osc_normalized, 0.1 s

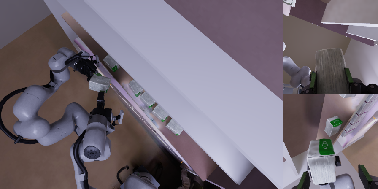R 188 225 282, 53 63 -56, -48 -32 -81, 88. L 244 336 245, 14 -97 19, 46 23 86, 51. Camera 164 -108 1237, 19 20 -96, 73 -68 0

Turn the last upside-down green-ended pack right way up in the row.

[0.001, 0.015, 0.010, 0.014, -0.003, 0.001, -1.00, 0.003, 0.002, -0.001, 0.000, 0.000, 0.000, 0.75]
